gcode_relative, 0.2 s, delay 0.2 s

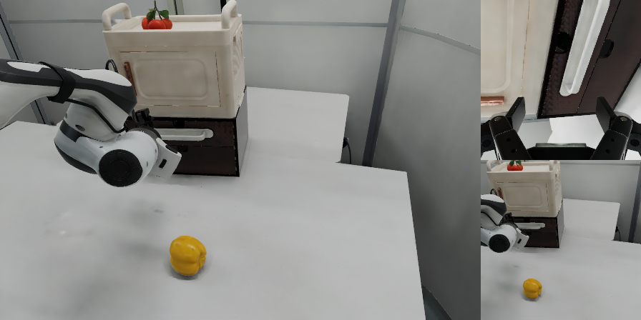R 758 5 219, 81 49 -33, -20 -30 -93, 78. Camera 144 -566 662, 74 38 -56, 43 -90 -5

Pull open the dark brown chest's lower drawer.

G91 G1 X3.1 Y-5.2 Z-31.1 A2.0 B1.3 C-3.8 S67.6
